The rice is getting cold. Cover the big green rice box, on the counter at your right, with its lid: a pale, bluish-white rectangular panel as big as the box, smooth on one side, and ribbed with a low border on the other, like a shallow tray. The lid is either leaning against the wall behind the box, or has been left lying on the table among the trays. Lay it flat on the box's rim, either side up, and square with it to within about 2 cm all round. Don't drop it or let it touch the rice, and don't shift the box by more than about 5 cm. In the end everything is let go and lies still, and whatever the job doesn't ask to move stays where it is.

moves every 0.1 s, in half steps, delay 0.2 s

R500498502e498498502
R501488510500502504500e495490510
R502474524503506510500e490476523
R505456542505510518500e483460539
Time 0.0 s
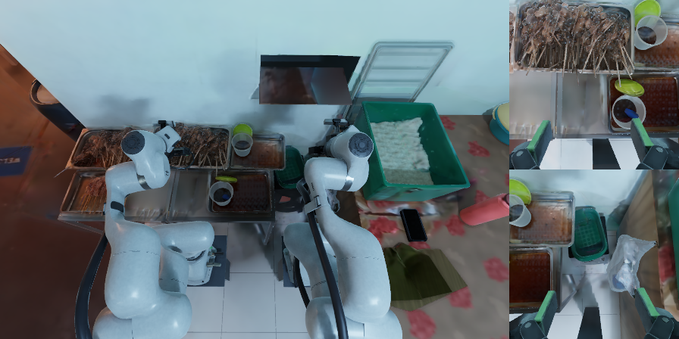C563 R576713382500587549600499501091e561670232 L418718381502590544600497502091e435669234

R510440563506516526500e474440560
R520426585508520530500e470422584
R530414608508524534500e467408607
R537406630511526537500e467400629
R547402651513526541500e472398648
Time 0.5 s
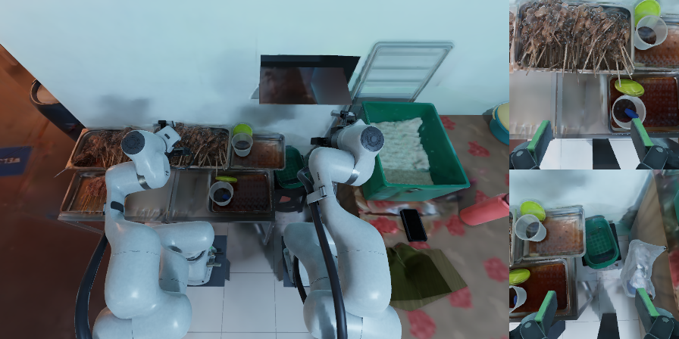C563 R575704388491584553599514494091e559666237 L418718381502590544600497502091e435669234

R560398670515528543500e479400666
R575398685519530545500e492408681
R592400698521530547500e505418692
R608404705525532548500e520432701
R629410710527532548500e536448704
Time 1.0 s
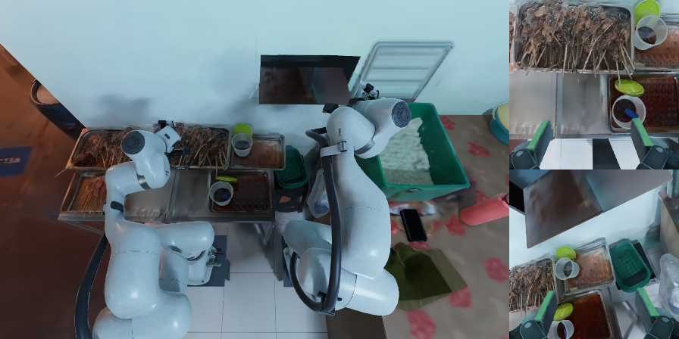C563 R583685412478573565587544479091e556651259 L418718381502590544600497502091e435669234

R647418708531534548500e552464705
R664428703534536550500e566482700
R680438692536536550500e579500693
R695450677536536550500e591516682
R705460658537536548500e600532668
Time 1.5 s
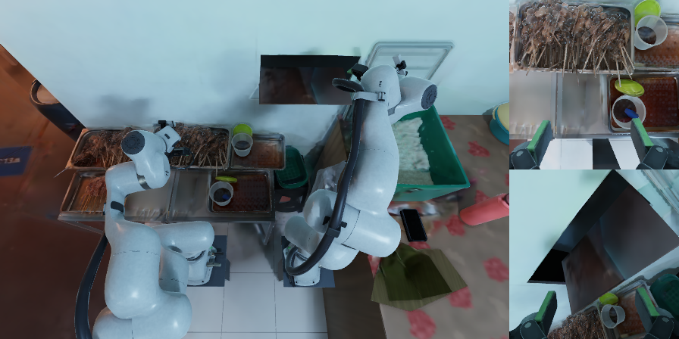C563 R606670445474550582561575473091e562643290 L418718381502590544600497502091e435669234

R710470640537536546500e605544653
R713480618537536544500e606554635
R709488598537534540500e604562617
R698494579535532538500e601566601
R683498560532530534500e594566584
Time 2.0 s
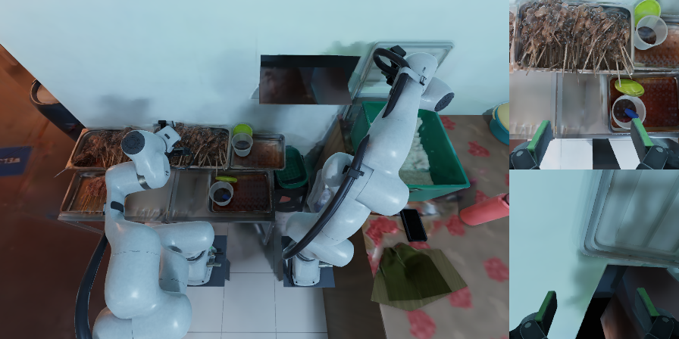C563 R642667469483524596526594481091e577648316 L418718381502590544600497502091e435669234

R661500545530528528500e583564568
R637498533526524522500e570556553
R608496525521520517500e555548540
R575490519517514511500e538536529
R545486515512508505500e523522518
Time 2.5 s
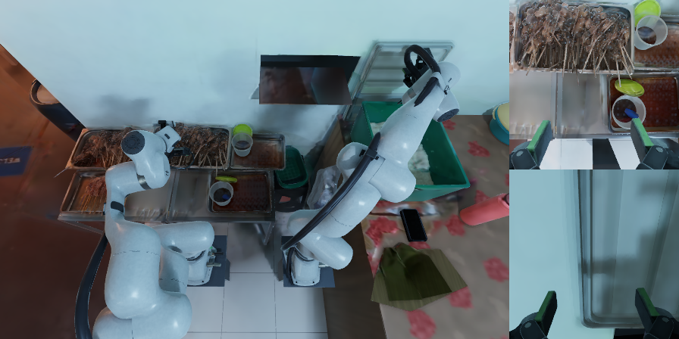C563 R672670476497506600503600494091e592657329 L418718381502590544600497502091e435669234

R523484510508506499500
R513482507506504498500
R510484505506504498500
R510486505504504498500
R510490505504504498500
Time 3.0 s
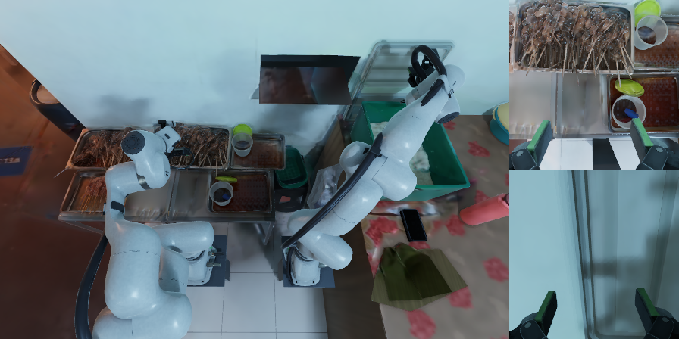C563 R679670478500502600499600498091e595661332 L418718381502590544600497502091e435669234

R508492505
R504496504
hold
hold
hold
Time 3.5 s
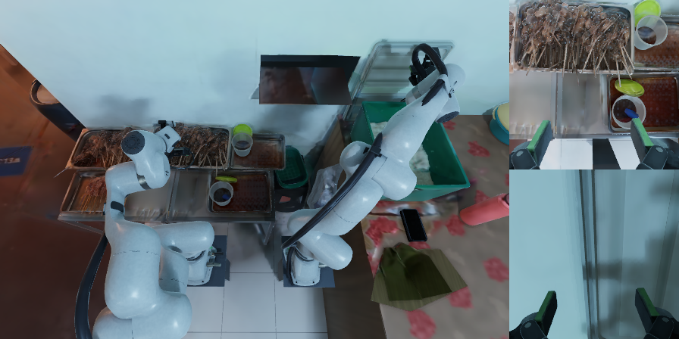C563 R680669478502500600500600500091e596661333 L418718381502590544600497502091e435669234

hold
hold
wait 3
R498500504500500500460
R499500510500500502460
R499498516500500502460
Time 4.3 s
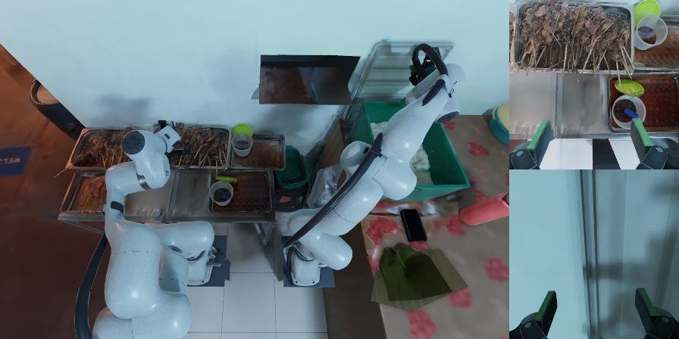C563 R680669478502500600500600500090e596662333 L418718381502590544600497502091e435669234

R501498520500500502469
R502500524500500502479
R502500526498500502489
R502500526
R500500528
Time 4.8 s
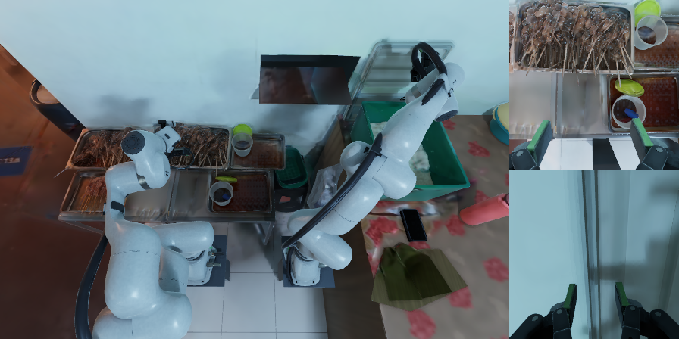C563 R680668480502499600500600501048e597663334 L418718381502590544600497502091e435669234

R500500528
R500502528496498502500
R500502528
R500504528496498502500
R498504528494498502500
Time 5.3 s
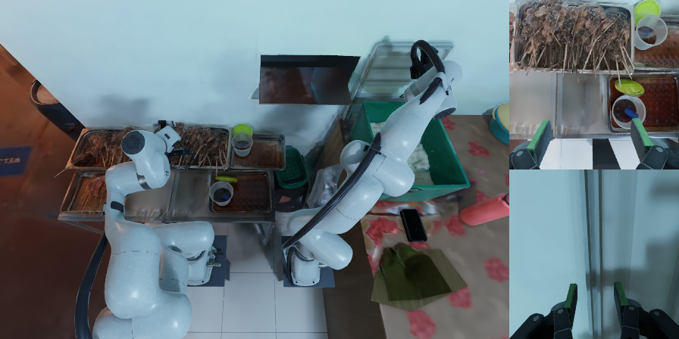C563 R680667484502498600500600502048e598665337 L418718381502590544600497502091e435669234

R498504528494498502500
R498504528494498502500
R498504524494498502500
R497506520494498502500
R497506518492498503500
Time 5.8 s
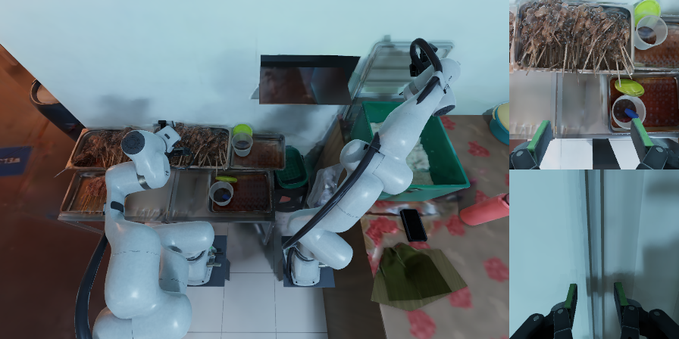C563 R680667487501497600500600503048e599668339 L418718381502590544600497502091e435669234

R497506516492500503500
R495506514492500503500
R495506514494500502500
R495506514494498502500
R495506514494498502500
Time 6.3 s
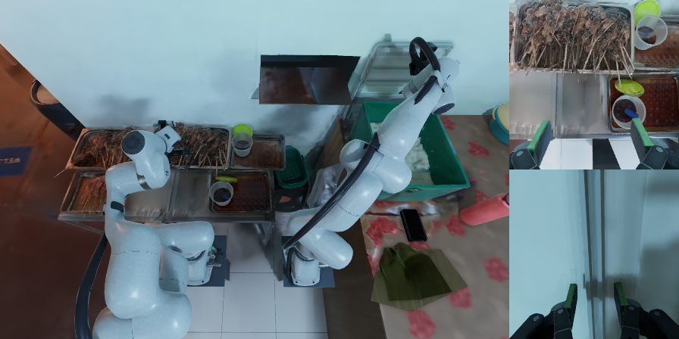C563 R681667489501497600500600503048e600670341 L418718381502590544600497502091e435669234

R495506514492498503500
R495508516492498503500
R493508519494498500500
R500500500500500500500
hold
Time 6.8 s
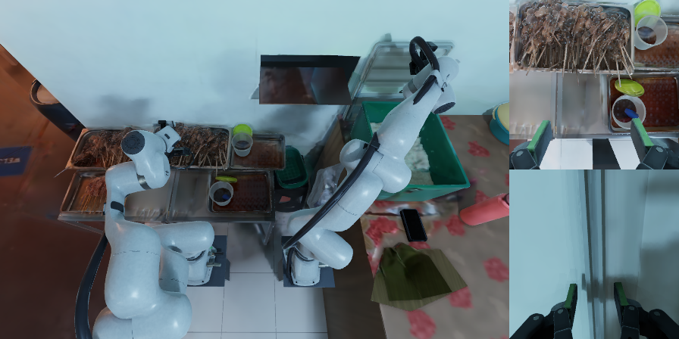C563 R681667490501497600500600503048e600671342 L418718381502590544600497502091e435669234

hold
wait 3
R498502502
R498502504
R498502504500500500460
R498502504500500500460
